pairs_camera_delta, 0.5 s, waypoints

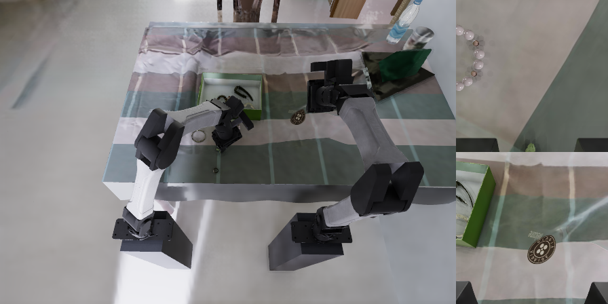R 292 -149 858, -6 -22 97, 100 -8 4, 30. L -31 -13 1007, 17 40 90, 49 75 -43, 17. Camera 886, 0 -49 -87

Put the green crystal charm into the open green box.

R: position x=+0 y=+0 z=+0 rotation rx=+0.0 ry=+0.1 rz=+0.1 grip=+1 | L: position x=-7 y=-147 z=-35 rotation rx=+16.3 ry=+2.7 rz=-25.6 grip=-17
